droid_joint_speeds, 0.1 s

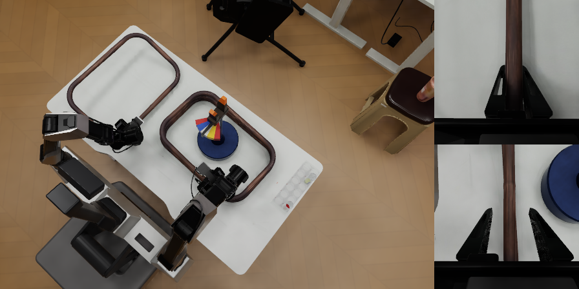R joints -3 114 -78 52 43 -86, 321 -230 103, 7 71 -70, 99 -10 0, 51. L joints -44 116 -52 5 42 -26, 325 166 23, 69 28 -66, -2 -91 -41, 19. Camera 120 -469 1435, 24 19 -95, 62 -78 0

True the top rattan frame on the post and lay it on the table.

[0.00, 0.00, 0.00, 0.00, 0.00, 0.00, 0.45, 0.11, -0.13, 0.28, -0.42, -0.31, -0.08, 1.00]
